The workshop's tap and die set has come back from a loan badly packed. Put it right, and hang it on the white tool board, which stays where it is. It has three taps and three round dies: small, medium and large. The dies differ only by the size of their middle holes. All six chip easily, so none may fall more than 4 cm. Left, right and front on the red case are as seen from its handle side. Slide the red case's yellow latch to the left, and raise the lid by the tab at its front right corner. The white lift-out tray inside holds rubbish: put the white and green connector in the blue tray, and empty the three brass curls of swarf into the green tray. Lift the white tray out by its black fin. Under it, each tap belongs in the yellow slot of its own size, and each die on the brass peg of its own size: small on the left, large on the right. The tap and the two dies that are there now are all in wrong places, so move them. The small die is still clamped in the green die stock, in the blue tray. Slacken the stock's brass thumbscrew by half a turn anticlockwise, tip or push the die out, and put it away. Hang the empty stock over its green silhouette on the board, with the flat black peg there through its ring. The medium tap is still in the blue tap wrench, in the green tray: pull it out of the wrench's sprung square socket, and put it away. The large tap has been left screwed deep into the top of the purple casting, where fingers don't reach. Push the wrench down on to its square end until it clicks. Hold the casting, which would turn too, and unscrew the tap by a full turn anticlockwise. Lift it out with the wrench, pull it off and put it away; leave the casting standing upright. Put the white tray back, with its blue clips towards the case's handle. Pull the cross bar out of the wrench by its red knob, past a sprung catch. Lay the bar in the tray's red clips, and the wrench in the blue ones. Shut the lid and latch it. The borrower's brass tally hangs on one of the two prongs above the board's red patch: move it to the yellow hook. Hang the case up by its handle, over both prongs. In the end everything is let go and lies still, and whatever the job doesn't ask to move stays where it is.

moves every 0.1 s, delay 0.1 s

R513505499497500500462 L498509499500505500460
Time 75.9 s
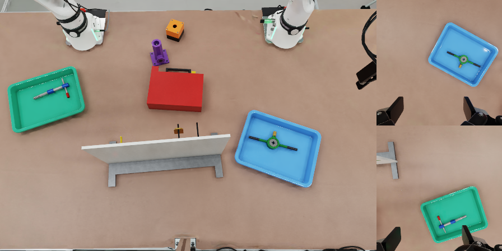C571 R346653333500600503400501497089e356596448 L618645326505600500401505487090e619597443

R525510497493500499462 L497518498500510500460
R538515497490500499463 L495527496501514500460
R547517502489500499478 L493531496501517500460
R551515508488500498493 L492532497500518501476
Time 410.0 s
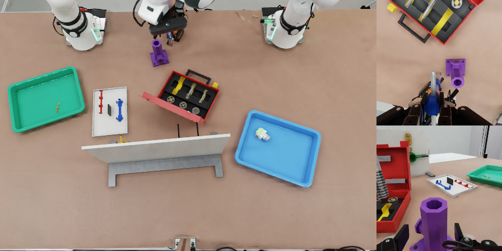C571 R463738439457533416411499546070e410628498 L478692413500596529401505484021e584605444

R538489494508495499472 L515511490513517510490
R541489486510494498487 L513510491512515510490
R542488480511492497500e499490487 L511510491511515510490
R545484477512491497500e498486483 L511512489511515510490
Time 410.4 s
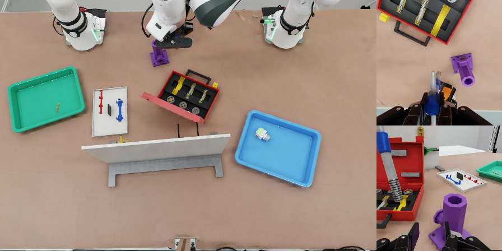C571 R475736439462542417408496540042e410627497 L484696409499592539400499501021e586605441

R532485481508493498500 L505509493509511508490
R531483480508491498500 L504510491510511509490
R532483478508489497500 L504512489510512510490
R535483475509488497500 L505515486511513511490
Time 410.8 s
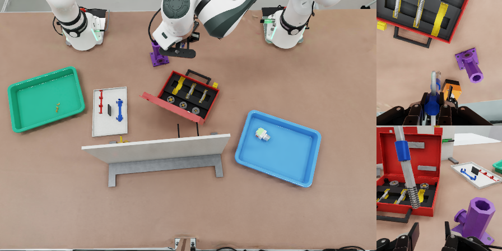C571 R486732434471551419405495531042e410624493 L490698406499589545401492513021e587606438

R533480469510487497500 L507518483512514512490
R531478465511486497500 L508519481513515513490
R525479467510486497500 L505517482512514512490
R519480466510484496500 L506516480512514513490
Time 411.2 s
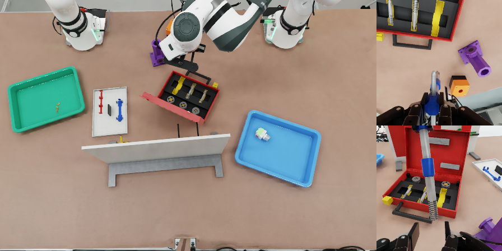C571 R498727426483561422402496517042e408619486 L496703401499585553405482527021e587607434

R513482468510484496500 L505514480512515514490
R507486474509486497500 L502510482511513513490
R500491481507488498500 L500508481511511513490
R497495488505490499500 L498506482510510513490
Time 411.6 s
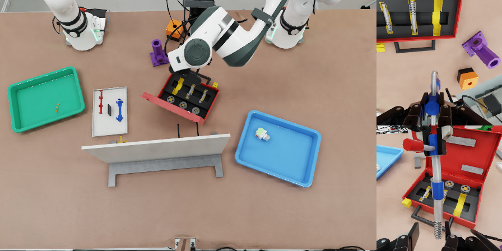C571 R504722418498569427400499502042e404613479 L503708396499579561413469538021e586610429

R495498493503491499500 L496505483509510513490
R495500494502492499500 L495504484508508512490
R495500494502494500500 L492503487507506510490
R494499494501496500500 L490502489507505509490
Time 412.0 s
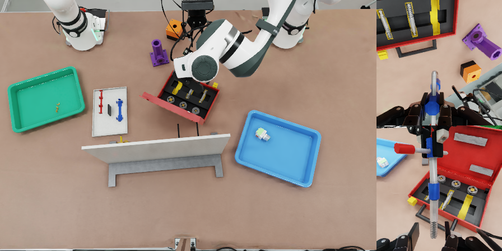C571 R504723417503571429400500496042e402611476 L506709393498576565418462543021e586611426

R495498494 L490502490506505508490
R495497494 L490502490506505508490
R496497494 L491502489506504508490
R496497494 L492502488507504509490
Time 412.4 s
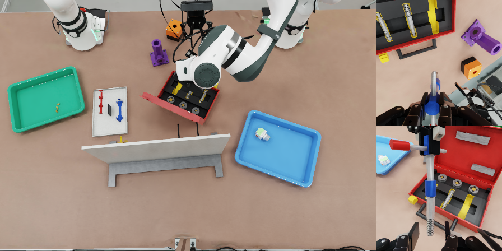C571 R504723417504571430400500494042e401610475 L507709391498574567422457546021e586612424

R496498495 L490502489506503508490
R496498497 L488501491505502506490
R498499499 L486501493504501505490
L485500495504500505490
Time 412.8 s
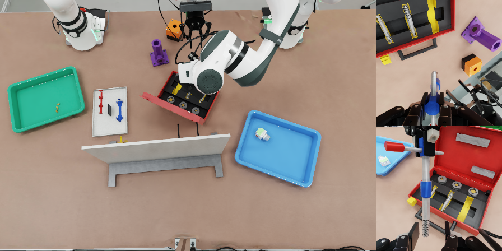C571 R503722416505571430400500493042e400609475 L508710390498573568424454547021e586614422

L486500495504500505490
L487501495504500504490
L489502494503500503490
L492502494
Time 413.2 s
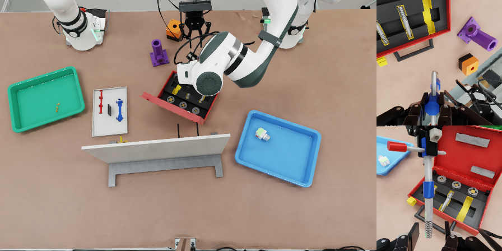C571 R503722416505571430400500493042e400609474 L506709390496571570426451546021e585615421

L495501496
L498499498
L500497500
L501497501
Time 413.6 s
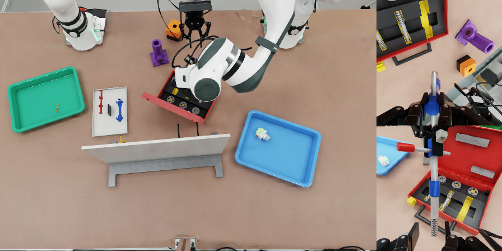C571 R503722416505571430400500493042e400609474 L504710388496570571426450545021e584617419

L502498502
L502499502
L502499502
L502499502
L502499502
L502499502
L502499502
L502499502
L502499502
L502499502
L502499502
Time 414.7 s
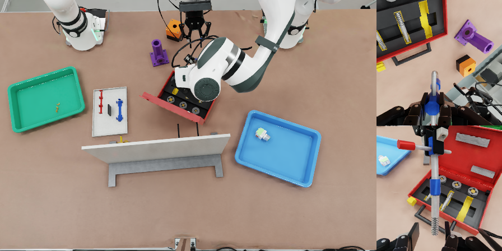C571 R503722416505571430400500493042e400609474 L504710388496570571426450545021e584617419

L502500501
hold
hold
hold
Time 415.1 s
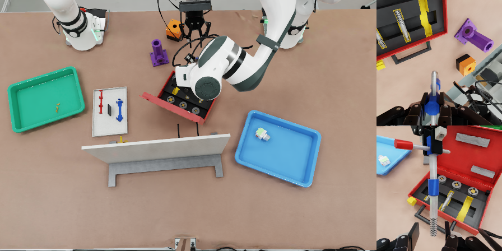C571 R503722416505571430400500493042e400609475 L505709389496570571426450545021e584616420

hold
L499501499
L499501499
L498501499
